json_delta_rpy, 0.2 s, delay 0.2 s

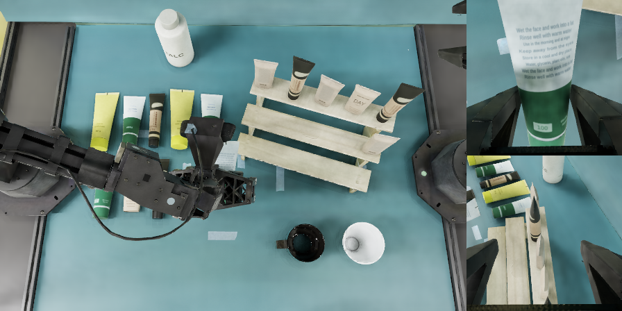R 90 -254 404, 33 80 -50, 92 -39 0, 62. L -35 39 97, 32 -21 -92, -13 -97 18, 35. Camera -173 -2 778, 27 3 -96, 2 -100 -3

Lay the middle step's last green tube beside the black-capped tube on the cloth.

{"left": {"position": {"x": -4.3, "y": 22.3, "z": -14.2}, "rotation": {"roll": 1.3, "pitch": 7.3, "yaw": 1.2}, "grip": 0.37}}
